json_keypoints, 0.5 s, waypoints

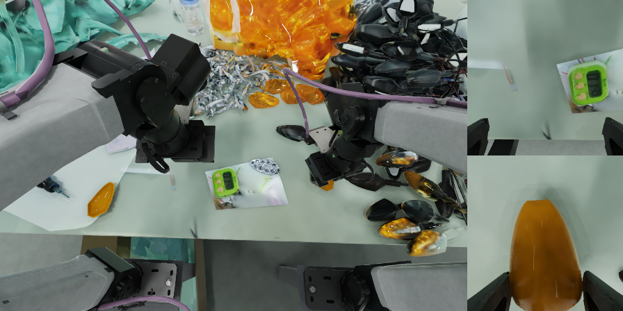R 239 -198 42, -4 0 -100, 36 -93 -1, 51. L 238 118 155, 14 0 -99, 3 -100 1, 84. Camera 53 5 567, 41 3 -91, 4 -100 -2
{"right": {"points": [244.1, -197.8, 161.9, 226.2, -164.9, 42.5, 252.0, -230.9, 41.5]}, "left": {"points": [221.5, 118.7, 273.6, 239.9, 66.1, 155.2, 237.1, 170.4, 154.4]}}

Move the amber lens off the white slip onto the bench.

{"right": {"points": [248.3, -199.2, 135.3, 234.0, -173.1, 15.3, 260.4, -226.4, 15.3]}, "left": {"points": [227.8, 49.0, 192.0, 234.1, -2.5, 72.0, 218.4, 100.0, 72.0]}}
